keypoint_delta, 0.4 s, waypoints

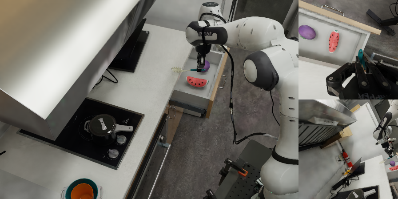R 251 979 1052, -1 100 -7, -6 -7 -100, 13. Camera 1243, 0 76 65, 100 0 0

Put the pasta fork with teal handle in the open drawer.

R542549528502499484508501511
